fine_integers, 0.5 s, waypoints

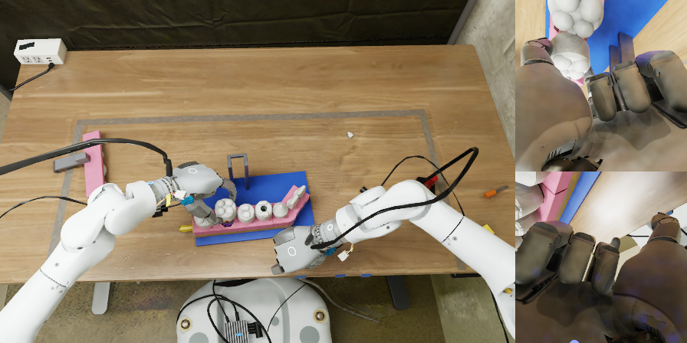R 318 -96 54, 22 -5 -97, -4 -100 4, 51, tips -69 -134 229, -65 -197 230, -31 -146 129, -10 -149 126, 9 -156 117. L 439 62 115, -22 -24 -95, 89 -44 -10, 47, tips -55 137 220, -55 197 221, -20 149 122, 1 151 118, 20 157 110. Camera 107 0 1036, 42 -2 -91, -6 -100 0
31802,-9635,5417,30780,-478,3507,5121,-6879,-13371,22893,-6536,-19666,23005,-3060,-14630,12912,-991,-14882,12575,933,-15564,11738,43854,6194,11548,25514,16087,-4862,4691,-5532,13677,21966,-5536,19731,22114,-1994,14946,12159,88,15132,11801,2014,15725,10984

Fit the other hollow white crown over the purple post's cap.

31790,-9541,5504,30797,-505,3494,5351,-6889,-13388,22891,-6474,-19517,22994,-3061,-14630,12911,-997,-14894,12560,933,-15565,11738,43807,6251,10897,25526,16080,-4848,0,-5544,13650,21969,-5530,19719,22114,-1994,14946,12158,87,15133,11800,2014,15725,10983
